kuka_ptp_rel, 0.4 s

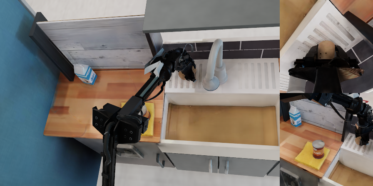R joints -20 40 -14 1 48 28, 438 -152 34, 26 -9 -96, 73 67 14, 33. Camera 9 -246 797, 41 27 -87, 11 -96 -24

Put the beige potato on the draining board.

PTP_REL {A1 -0.05, A2 0.18, A3 0.77, A4 0.06, A5 -1.16, A6 -0.04}
GRIP(18.4)
